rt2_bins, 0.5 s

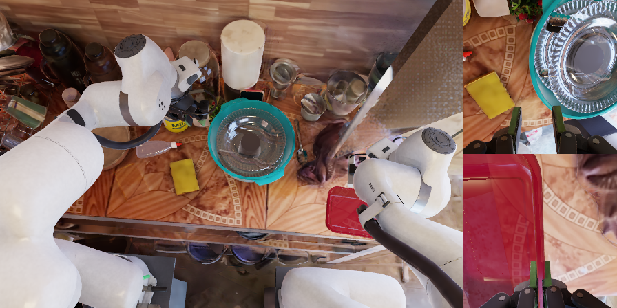R 284 -420 180, -6 4 -100, 100 -7 -6, 8. L 433 94 269, 3 -29 -96, -3 -96 29, 36. Camera -15 -36 1150, 37 2 -93, 8 -100 1

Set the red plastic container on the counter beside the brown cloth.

0 146 88 106 128 127 128 255 131 109 94 126 132 126 153
